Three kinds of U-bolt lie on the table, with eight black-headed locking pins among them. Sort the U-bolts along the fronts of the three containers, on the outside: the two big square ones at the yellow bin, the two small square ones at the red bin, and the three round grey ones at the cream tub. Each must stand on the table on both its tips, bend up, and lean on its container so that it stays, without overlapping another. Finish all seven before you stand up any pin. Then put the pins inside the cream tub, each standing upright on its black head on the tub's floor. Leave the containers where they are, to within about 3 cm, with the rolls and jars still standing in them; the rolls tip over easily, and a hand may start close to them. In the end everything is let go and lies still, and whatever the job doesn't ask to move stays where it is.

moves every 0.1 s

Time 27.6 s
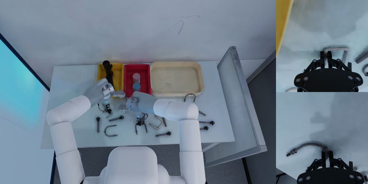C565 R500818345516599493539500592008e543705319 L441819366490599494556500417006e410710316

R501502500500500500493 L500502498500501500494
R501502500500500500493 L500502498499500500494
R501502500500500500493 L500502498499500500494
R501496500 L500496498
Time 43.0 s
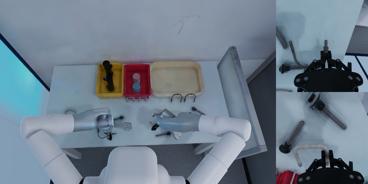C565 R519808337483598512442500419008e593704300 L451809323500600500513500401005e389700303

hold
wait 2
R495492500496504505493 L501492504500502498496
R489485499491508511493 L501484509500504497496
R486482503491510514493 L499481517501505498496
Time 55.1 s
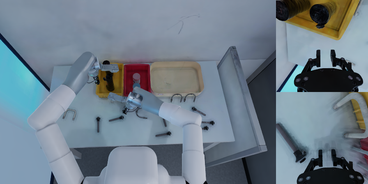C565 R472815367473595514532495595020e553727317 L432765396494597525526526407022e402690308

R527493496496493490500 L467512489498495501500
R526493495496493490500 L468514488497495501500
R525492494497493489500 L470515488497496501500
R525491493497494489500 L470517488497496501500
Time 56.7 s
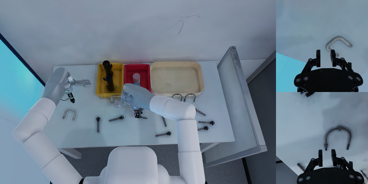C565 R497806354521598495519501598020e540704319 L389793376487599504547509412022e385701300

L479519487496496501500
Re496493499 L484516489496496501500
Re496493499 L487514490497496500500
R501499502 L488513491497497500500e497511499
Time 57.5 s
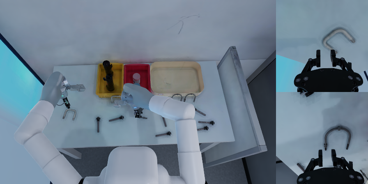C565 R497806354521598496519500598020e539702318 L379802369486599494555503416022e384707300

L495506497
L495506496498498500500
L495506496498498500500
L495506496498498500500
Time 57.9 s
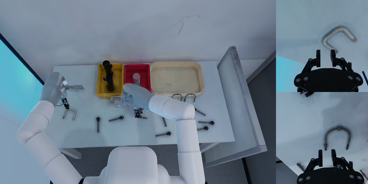C565 R497806354521598496519500598020e538702318 L377804368486599491557501418022e384708301

L497504497
L499502499
hold
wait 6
R502512499 L498514499500501500500
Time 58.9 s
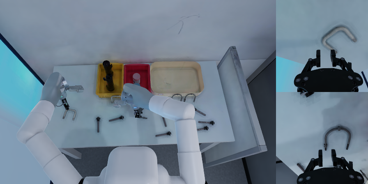C565 R497806355521598496519500598020e538703318 L377806368486599491557500418022e385709301

R504525499500498500500 L496527498
R505529496 L496529496
R505524497 L497522497
R504517498 L498515499
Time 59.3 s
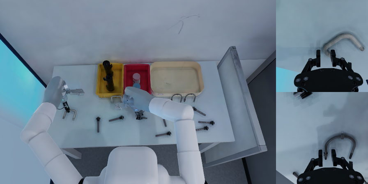C565 R499815354521598496517500598020e538708319 L375815367486599490557500418022e385714302

R503513498 L499511499
R502508499 L500507500
R502505499 L500504500
R502504500500500500489 L500503501500501500493
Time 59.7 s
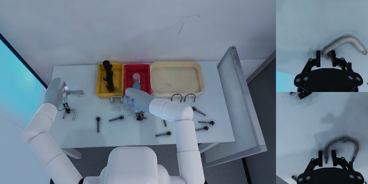C565 R499818354521598496517500598018e539710319 L375818366486599490557500417021e385716302

R502505499500500500489 L500502501500501500493
R501504499500500500483 L500502500500500500480
R501503499500500500490 L499501500500500500483
R501502499500500500495 L500501500500500500490
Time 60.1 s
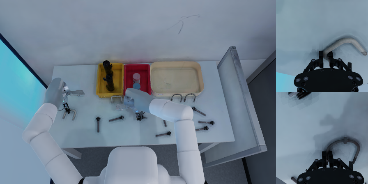C565 R499819354520598497517500598005e539711319 L375818367486599490556500417011e386716303

R501502499500500500495 L500501500500500500490
R501502498499500500495 L500501500500500500490
R501496498 L500494500
R501489498 L500488500
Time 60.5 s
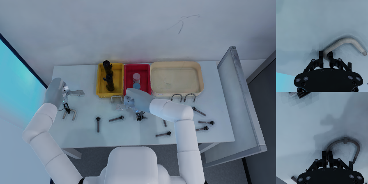C565 R500818354520598496517500598005e539710319 L375818366486599490556499417011e385715302

R500475500 L499475501
R499465501 L498465501
R499475503 L499475502
R499490502 L499490502
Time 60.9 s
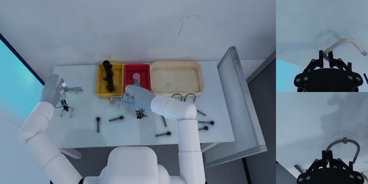C565 R500809354520598496518500598005e540703319 L375808367486599490556500417011e384710301

hold
hold
hold
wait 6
R502494504501500507495 L503493502505500499490
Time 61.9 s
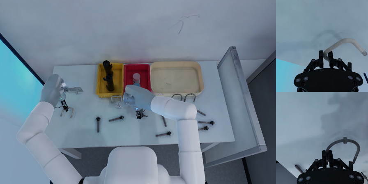C565 R499808354519598496517500599005e543703318 L375808366486599491556501417011e383710299

R503488508501500515495 L506486504509499498490
R507486511503502517495 L510484506512499497490
R508488510505504516495 L514486507513499497490
R508491508506506515495 L517489505513499496490
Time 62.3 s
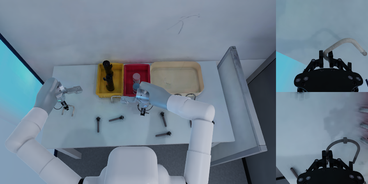C565 R502803359497600503521498598005e560701317 L378803369488599507558513420011e375707291

R509493509507507513495e540498490 L519490506513500496490
R509496507507508512495e535500489 L520492505513500497490
R511496509508509510495 L521493505513500497490
R511497508508511511495 L522495504512500497490
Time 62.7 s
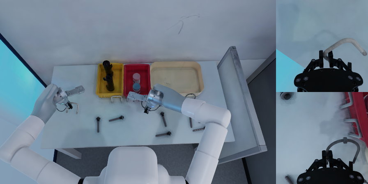C565 R506801363481597516534491594005e576703312 L385799371492596526559526424011e369709282

R510499505507511511495 L522496502512499497490
R511500505507511510495 L523496502512500497490
R510500505508512509495 L523497501512500498490
R510500504509512509495 L524497501512500498490
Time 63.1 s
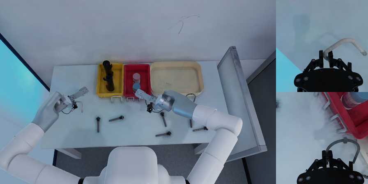C565 R510800367473591533551485585005e588708305 L393797373494590544561538430011e366713276

R510500503508512510495 L525498500512500498490
R510501503508513509495 L524497500512500498490
R511501503508514508495 L525498499512500498490
R509501501508513509495 L525498499512500498490
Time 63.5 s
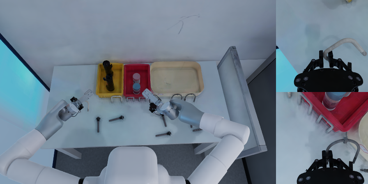C565 R515799369470581550568482571005e596714298 L402796374495580560562549439011e364716272

R510501501508513509495 L525499498511500498490
R510502500508514508495 L524498498511499498490
R510502500508515508495 L524498498512499498490
R509502500507514508495 L524499498512499498490
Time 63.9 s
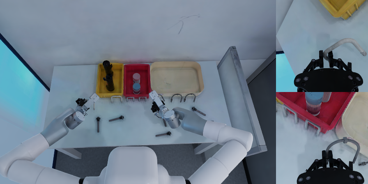C565 R519798371473570566583483552005e601719293 L410794374495568573565558450011e364719271

R509503500507514508495 L524501497511498498490
R509503501508515507495 L524501498511498498490
R508504500507515507495 L524501498511499499490
R506505500507514508495e498522496 L521503499510498499490e506518511
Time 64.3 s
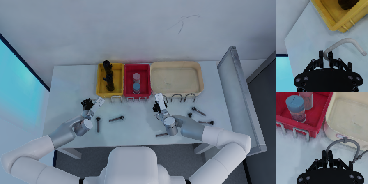C565 R524797373483558579594487530005e601725291 L419792374493554584567565464011e366723275

R506505501507514508495e496523497 L520505499510497498490e508520512
R506509502506514508495 L518506501511497498490
R505509504507514507495 L517508502510497499490
R505512507507514506495 L512512504509496499490
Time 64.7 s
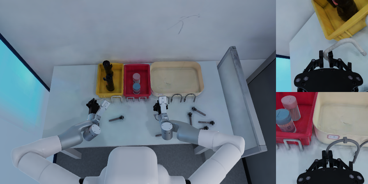C565 R527799375493549587599494511005e599733291 L424793375490542590570568476011e369729280

R503515508506513507495 L510514507509496499490
R501519512503507504495 L505519511505498500490
R500522514 L502523514
R501517515 L499518515
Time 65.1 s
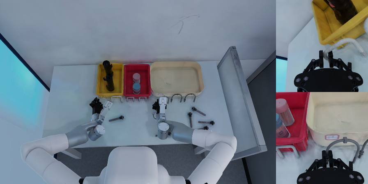C565 R527806380500544590600500500005e594740293 L427800380488534593571569484011e375736286

R501514513 L500514513e507512504
R500509510e495509500 L500509510e505511501
R501506508e497508499 L499506508
R501505504 L500504505
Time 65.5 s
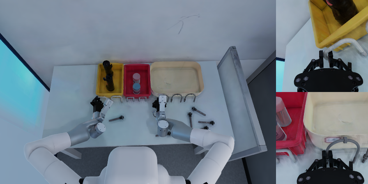C565 R527809384500544590600500500005e592742294 L427803384488534593570569484011e377739287

R500505502 L500503502
R499504500500500500514 L500503500500500500514
R499502500500500500510 L500503499500500500510
R500501500500500500507 L500502499500500500508
